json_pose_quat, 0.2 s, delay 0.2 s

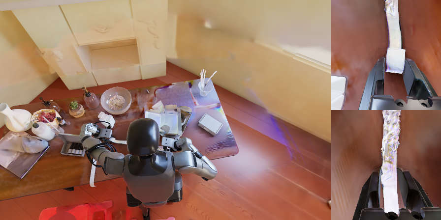R 163 -73 11, 11 62 -78, 98 -18 0, 23. L 228 244 16, -10 -58 -81, -97 24 -6, 24. Camera -199 -44 1115, 49 -3 -87, -4 -100 1
{"right": {"position": [0.163, -0.073, 0.011], "rotation": [0.215, -0.725, -0.603, -0.255], "gripper": 0.023}, "left": {"position": [0.228, 0.244, 0.016], "rotation": [0.228, 0.580, -0.753, 0.213], "gripper": 0.024}}

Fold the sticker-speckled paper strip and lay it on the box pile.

{"right": {"position": [0.161, -0.076, 0.048], "rotation": [0.206, -0.711, -0.638, -0.212], "gripper": 0.000}, "left": {"position": [0.215, 0.241, 0.052], "rotation": [0.222, 0.597, -0.751, 0.174], "gripper": 0.000}}
